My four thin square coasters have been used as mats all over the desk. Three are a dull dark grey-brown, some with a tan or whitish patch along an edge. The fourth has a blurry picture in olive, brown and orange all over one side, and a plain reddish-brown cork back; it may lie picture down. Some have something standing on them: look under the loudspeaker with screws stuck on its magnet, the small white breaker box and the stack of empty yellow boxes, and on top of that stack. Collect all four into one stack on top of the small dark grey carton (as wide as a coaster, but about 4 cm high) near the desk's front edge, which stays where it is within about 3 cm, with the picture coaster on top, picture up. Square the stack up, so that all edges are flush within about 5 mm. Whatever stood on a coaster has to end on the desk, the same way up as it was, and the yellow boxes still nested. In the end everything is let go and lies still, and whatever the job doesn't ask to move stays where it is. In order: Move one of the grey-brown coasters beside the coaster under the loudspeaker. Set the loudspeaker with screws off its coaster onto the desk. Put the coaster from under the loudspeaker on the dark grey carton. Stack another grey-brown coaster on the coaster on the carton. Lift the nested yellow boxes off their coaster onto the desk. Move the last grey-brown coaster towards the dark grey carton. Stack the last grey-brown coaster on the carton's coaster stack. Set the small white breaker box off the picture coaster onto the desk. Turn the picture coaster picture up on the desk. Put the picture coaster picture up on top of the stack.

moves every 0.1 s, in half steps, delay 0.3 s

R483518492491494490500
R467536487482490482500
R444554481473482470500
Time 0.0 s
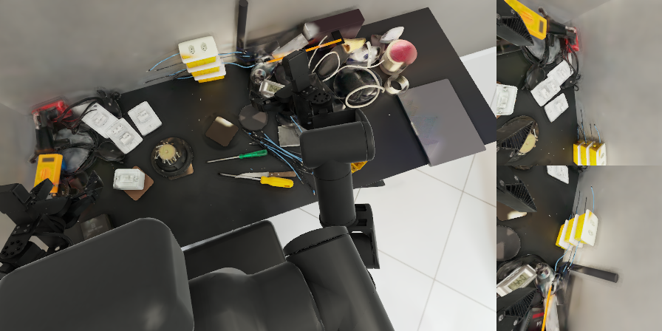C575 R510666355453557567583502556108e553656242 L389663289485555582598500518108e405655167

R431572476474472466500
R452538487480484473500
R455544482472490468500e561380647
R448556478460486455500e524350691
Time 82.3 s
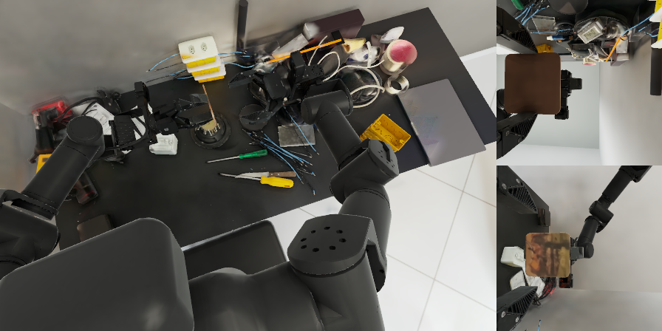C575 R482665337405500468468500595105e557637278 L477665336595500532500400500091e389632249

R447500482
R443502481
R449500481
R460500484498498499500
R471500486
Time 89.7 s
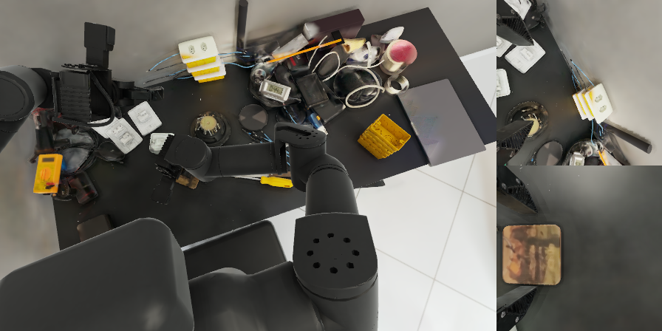C575 R447726300500600500407500537105e531638287 L430657345512582556598500480108e371606251

R513478501
R523458500
R564448505 L507520481
R600446507 L514542463498502501500
R623448506 L525574435494504502500
R623448502 L533594418494506502500
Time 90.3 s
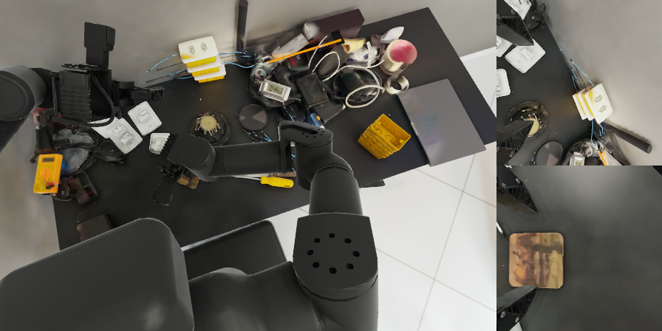C575 R451721299500600500407500536105e537637287 L430657345511582557598500480108e370607250

R623448500 L539606403492508500500
R623448502 L538606402492508500500
R618448504 L539604403490510501500e505568453
R614450505 L540606401488512501500e512566455
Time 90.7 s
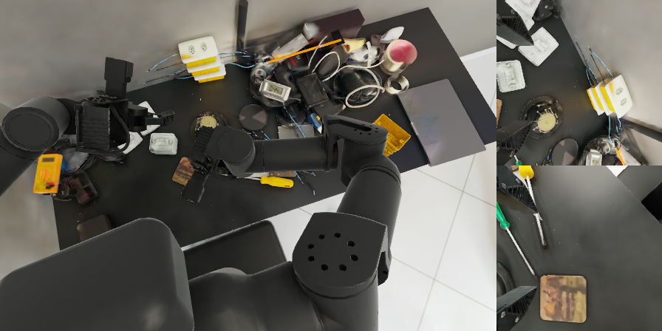C575 R474710299500600500407500537105e559628285 L435671332512583554597501477108e369616245

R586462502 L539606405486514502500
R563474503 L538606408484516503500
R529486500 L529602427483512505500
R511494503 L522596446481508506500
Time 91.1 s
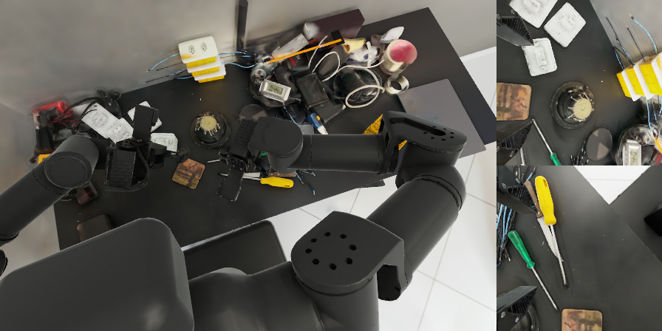C575 R497701299500600500407500537105e578613279 L441692314514586548596501471108e370628236

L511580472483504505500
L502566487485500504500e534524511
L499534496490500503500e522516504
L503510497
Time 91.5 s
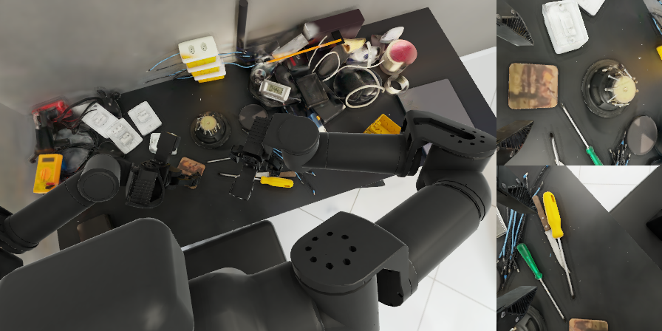C575 R503698300500600500407500537105e583608276 L447712302514592537593500464108e374634234

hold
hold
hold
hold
